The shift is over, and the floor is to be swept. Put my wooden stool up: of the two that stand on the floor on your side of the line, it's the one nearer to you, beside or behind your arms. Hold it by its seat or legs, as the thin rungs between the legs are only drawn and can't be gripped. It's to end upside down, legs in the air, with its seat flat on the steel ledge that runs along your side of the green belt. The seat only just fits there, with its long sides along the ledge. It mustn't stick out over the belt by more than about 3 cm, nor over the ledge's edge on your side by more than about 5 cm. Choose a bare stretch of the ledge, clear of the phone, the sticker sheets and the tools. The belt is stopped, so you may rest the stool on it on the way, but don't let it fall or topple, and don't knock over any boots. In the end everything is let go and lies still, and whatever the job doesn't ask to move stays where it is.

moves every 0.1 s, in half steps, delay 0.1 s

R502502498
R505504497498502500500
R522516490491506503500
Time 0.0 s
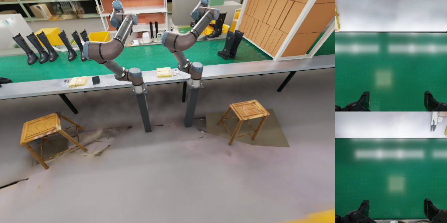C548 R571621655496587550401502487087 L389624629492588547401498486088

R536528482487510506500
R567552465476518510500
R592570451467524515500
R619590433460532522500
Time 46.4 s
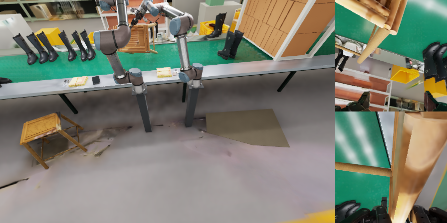C548 R396614648432571482495471404032 L351565647469557576412513455087

R476518496504492501490
R480514497504494503490
R482512497504494503490
R484512497504494503490
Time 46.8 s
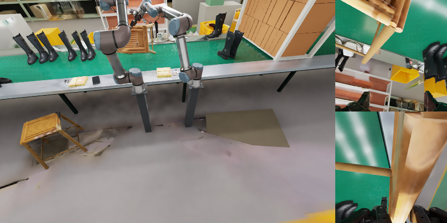C548 R393616647432571481498472404032 L351565647469557576412513455087

R486512498
R486512498
R489512496502496500490
R489510496
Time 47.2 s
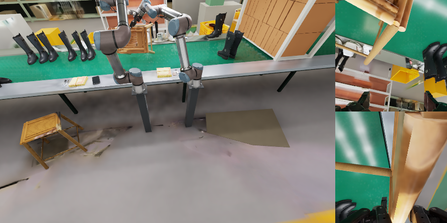C548 R392617647432571480500473404032 L351565647469557576412513455087

R490510496
R492508499
R492506499502496500490
R492506499
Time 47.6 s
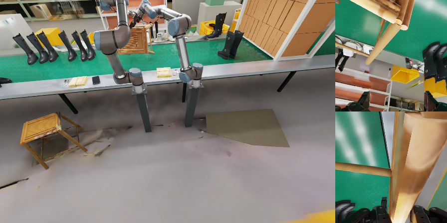C548 R391619646433571480501473404032 L351565647469556576412513455087

R492506499
R494504499
R494504499
R494504499
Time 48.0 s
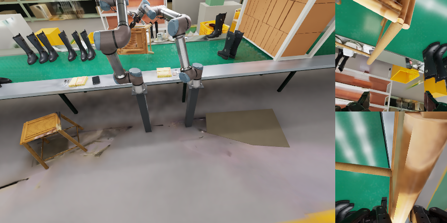C548 R390620646433571479502474404032 L351565647469556576412513455087

R494504499502498500490
R496502499
R496504499
R496502499
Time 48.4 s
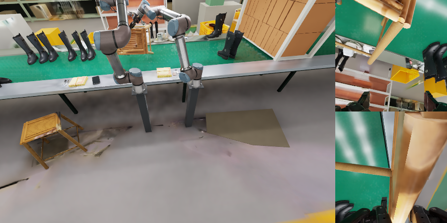C548 R390620646433571479502474403032 L351565647469556576412513455087

R494504499
R494504499502498500490
R496504499
R496502499
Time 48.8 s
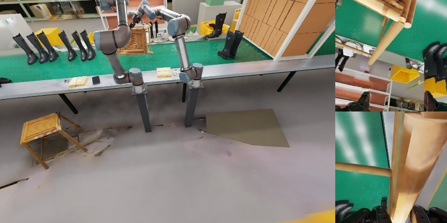C548 R389621646433571479503475403032 L351565647469556576412513455087

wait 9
R500502500
R498504500
R489514496504496503490
R481522493506494503490
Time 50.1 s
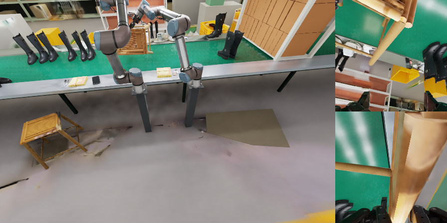C548 R388621646433571480503476403032 L351565647469556576412513455087

R464542486511488506490
R451558479515484509490
R445582468521482510490
R442600460523480510490
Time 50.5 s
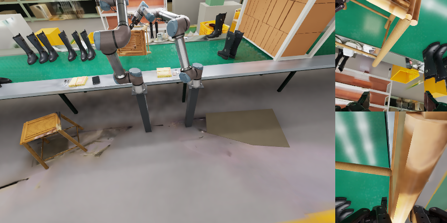C548 R384625644432570480509481402032 L351565647469556576412513455087

R461618453523486508490
R481628446522492504490
R500632439522498502490
R513628433522502502490
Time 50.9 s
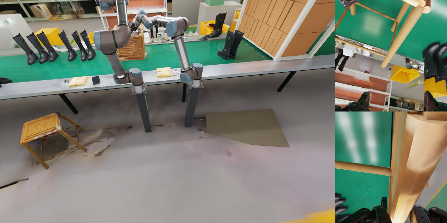C548 R379642637431570483515491402032 L351565647469556576412513455087

R514618429526502502490
R514614427526502504490
R511606433526500504490
R508598439526500504490
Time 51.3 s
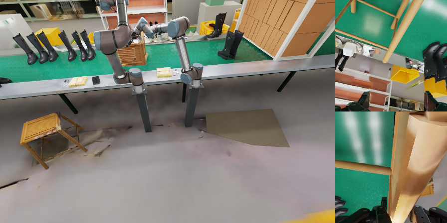C548 R381656629430571491514502401033 L351565647469556576412513455087

R509586449522500504490
R507574459518500501490
R507556469514500500490
R506544477510500500490
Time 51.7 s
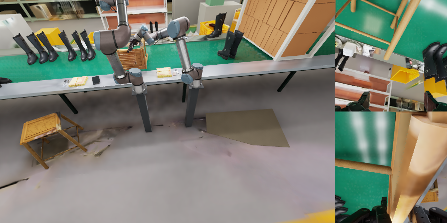C548 R381665623429570496515510402033 L351565647469556576412513455087

R505530485508502501490
R504522490
R503514494
R502508498
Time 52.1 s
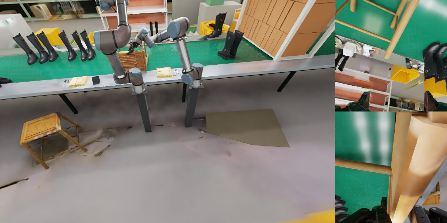C548 R382668622429570498514512402033 L351565647469556576412513455087

R502506500
R502504500
hold
hold
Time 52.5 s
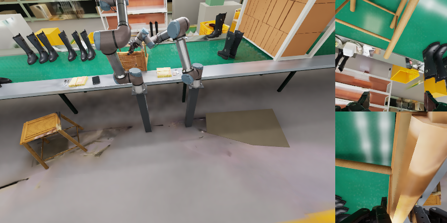C548 R382669622429570499514512402033 L351565647469556576412513455087

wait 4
R500500500500498500490
R500500502500496500490
R500500502500494500490
R497500504500492500490
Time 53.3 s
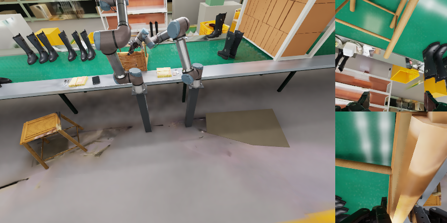C548 R382669622429570498515513402033 L351565647469556576412513455087

R497500504500492500490
R497502504500492500490
R499504504
R499504504
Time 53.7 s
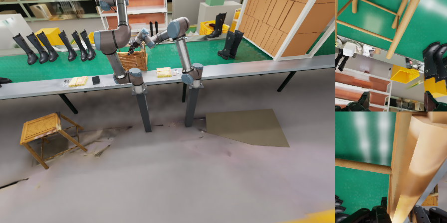C548 R382669622429570496518513402033 L351565647469556576412513455087

R500506502
R500506502
R500508500
R500508500
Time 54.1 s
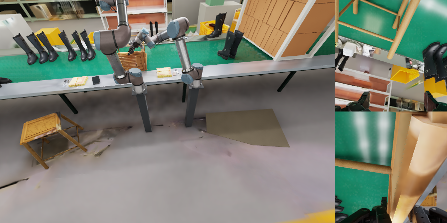C548 R382670622429570495519513403033 L351565647469556576412513455087

R500508500
R500510500
R500510500
R500510500
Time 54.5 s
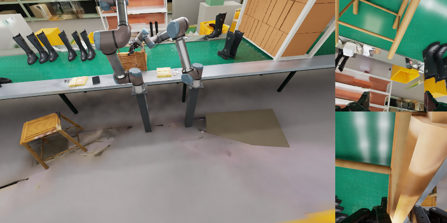C548 R382670623429570495519513403032 L351565647469556576412513455087

R500510500
R500510500
R500512500
R500512500
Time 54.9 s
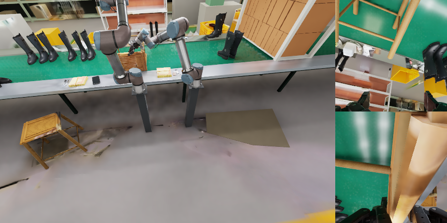C548 R382671623429570495519513403032 L351565647469556576412513455087

R500512500
R502512500
R502512500
R502512500
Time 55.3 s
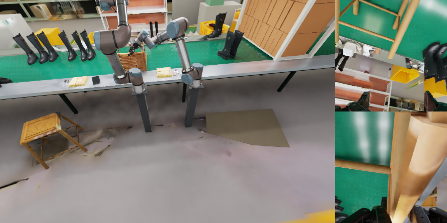C548 R382672623429570495519513403032 L351565647469556576412513455087

R502512500
R502514500
R502516500
R502518498
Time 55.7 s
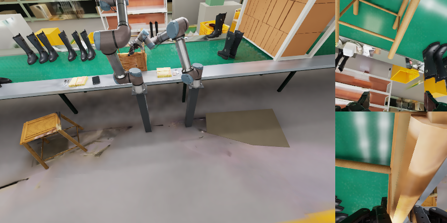C548 R382672623428570495519513403032 L351565647469556576412513455087

R502520498
R500500500500500500490
hold
hold
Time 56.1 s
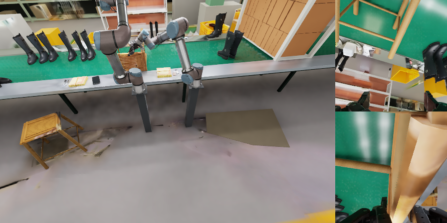C548 R381672623428569496519514403032 L351565647469556576412513455087

hold
R500500500500500500540
R500500500500500500540
R500500500500500500540
R500500500500500500540
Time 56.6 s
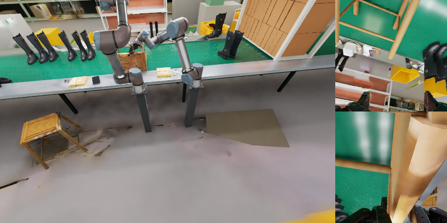C548 R381671623428569495519514403037 L351565647469556576412513455087

R502498500500500500540
R504496501500502500526
R512472502500500500511
R522448504500500500507
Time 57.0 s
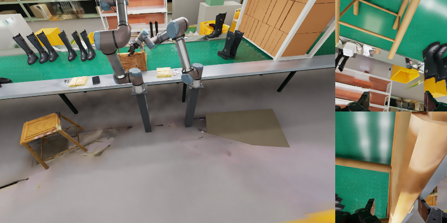C548 R381670623428569496519514403076 L351565647469556576412513455087

R551414513496504497500
R574386521494508497500
R596376543487522496509
R613376562479536494509
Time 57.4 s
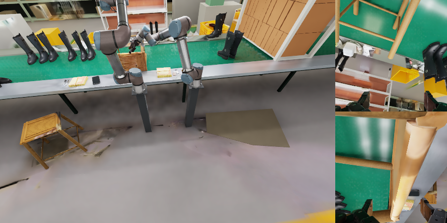C548 R388659625428569496517513402079 L351565647469556576412513455087

R618394581468548495509
R618410595462556496509
R612428604456560497500
R607440610454564498500
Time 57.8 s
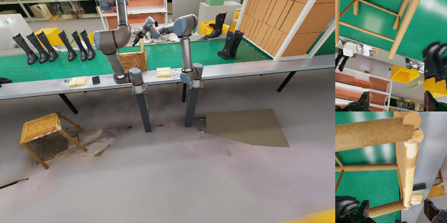C548 R403645637429571502494497400088 L351565647469556576412513455087

R600452615451564500500
R594458617451566502500
R587466620449566503500
R582472624448564505500
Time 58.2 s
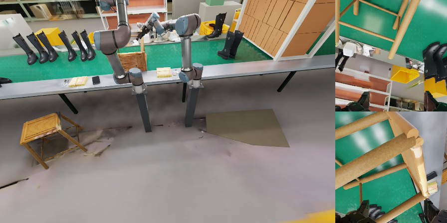C548 R413640649430571507471480407088 L351565647469556576412513455087

R575478629446564507500
R571482632444562507500
R562490636444560509500
R557496640442558508500
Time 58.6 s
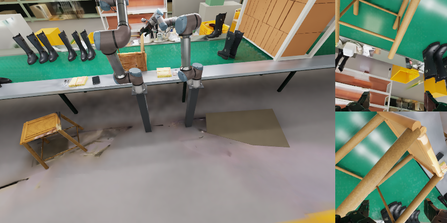C548 R422636665430571509449460424088 L351565647469556576412513455087

R549502642441556510500
R544506644441554510500
R536508634443550511500
R531510627448546509500
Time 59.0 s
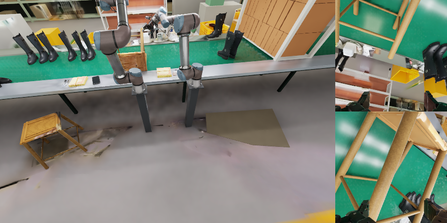C548 R429636684429570509435440453088 L351565647469556576412513455087

R523510603458536509500
R518510584466530506500
R512510559477520504500
R509508540483514503500
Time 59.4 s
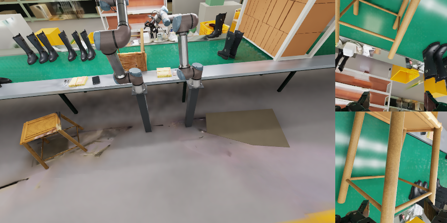C548 R431636694428569508432433470088 L351565647469557576412513455087

R504508523489508502500
R502508513494504501500
R501508506
R501506504
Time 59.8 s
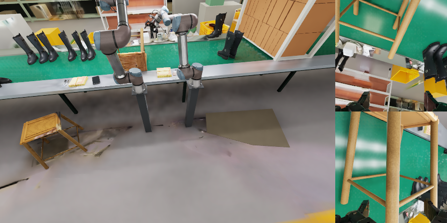C548 R431637696427568508432431475088 L351565647469557576412513455087

R502506502
R500506502
R500504500
hold
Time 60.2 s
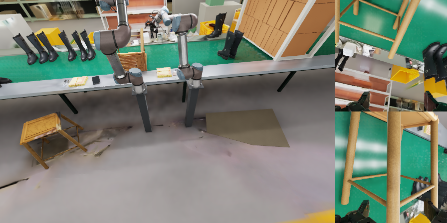C548 R431637697428569507432431475088 L351565647469557576412513455087

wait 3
R496504499
R494506499
R478520500
R463534502
R447548503
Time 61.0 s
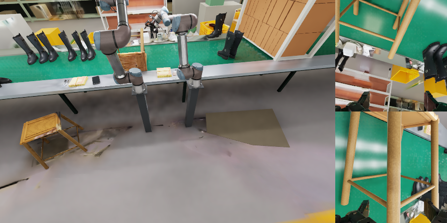C548 R429640697428569507432431476088 L351565647469557576412513455087

R436558505
R428564506
R426566508
R426568508
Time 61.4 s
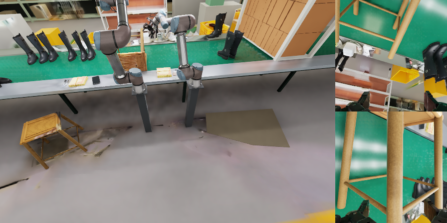C548 R422646697428569507432431476088 L351565647469557576412513455087

R426568508
R434560507
R442552506
R459536505500500500460
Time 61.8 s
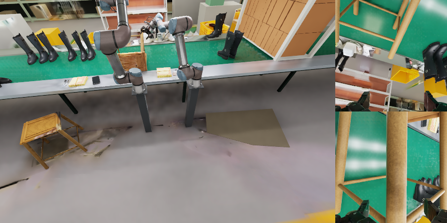C548 R413655698428569507432431476088 L351565647469557576412513455087

R471524503500500500460
R484514501500500500460
R490508500
R494504501500500500460
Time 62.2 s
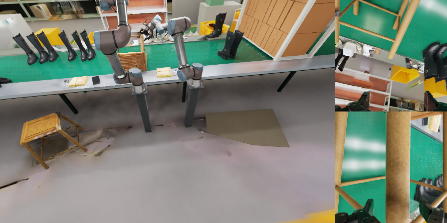C548 R411657698428569507432431476062 L351565647469557576412513455087

R498500502500500500460
R498500502500500500460
R500498500500500500460
R500498500500500500461
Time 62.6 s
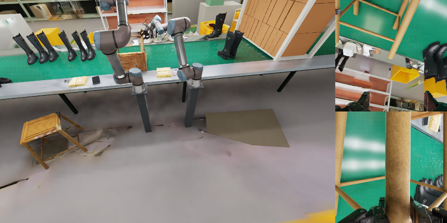C548 R410657699428569507432431476034 L351565647469557576412513455087

R500498500500500500467
R500496498502500500467
R501496496502500500467
R503484484508500501490
R505472472512500502490
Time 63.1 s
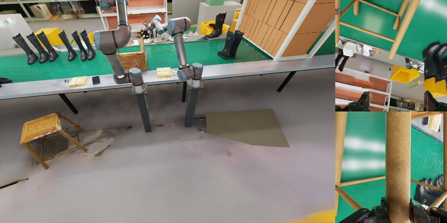C548 R410657698428569507432431475034 L351565647469557576412513455087

R509450449520500503490
R512434429526500504490
R516418405534500506490
R518408385539500507490
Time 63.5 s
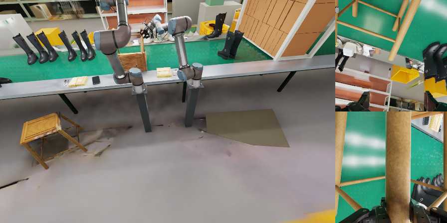C548 R411651692427567513433432470034 L351565647469556576412513455087

R520406370545500508490
R522406360547500508490
R525412352549500508490
R526418348549500508490
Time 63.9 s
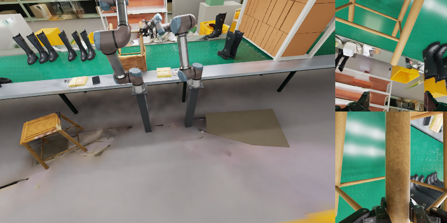C548 R414639674425560526435438456034 L351565647469557576412513455087

R527426344551500509490
R527434340551500509490
R528444338551500509490
R528450336549500508490
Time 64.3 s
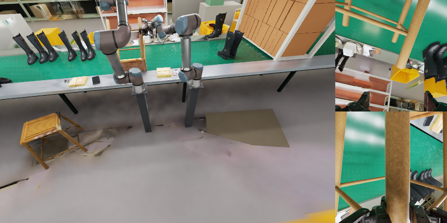C548 R416632657423553537437446445034 L351565647469557576412513455087

R528460334549500508490
R531468333549500508490
R531478333549500508490
R531486333549500508490
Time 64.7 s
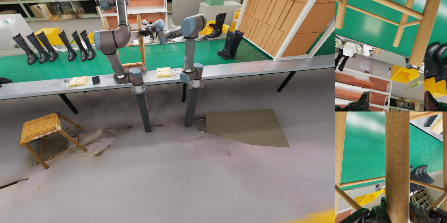C548 R419628635422540547438458434034 L351565647469556576412513455087

R530494337549502510490
R530502337549502510490
R529512341547502510490
R529518343547500510490
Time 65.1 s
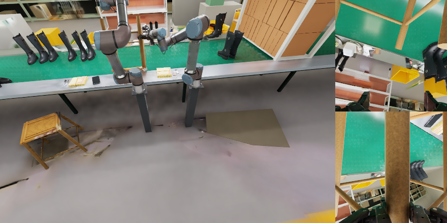C548 R422628618421529554439468427034 L351565647469556576412513455087

R528526349545500508490
R527534352545500508490
R528540359543500507490
R527546365541500507490
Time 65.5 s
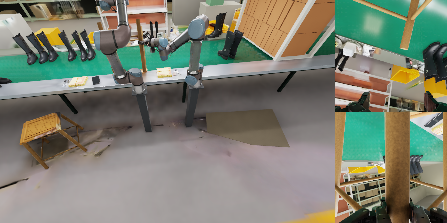C548 R425633597420514558440482422034 L351565647469556576412513455087

R526552371541500507490
R526556375539500507490
R524560384537500506490
R523562390535500508490
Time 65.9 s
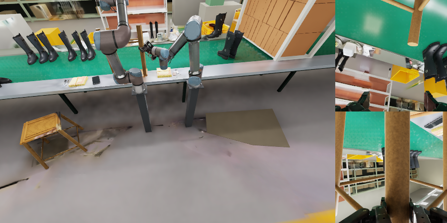C548 R427639584419504559441493420034 L351565647469556576412513455087

R520560404533500508490
R519558414529500507490
R514550427526500504490
R512542441522500504490
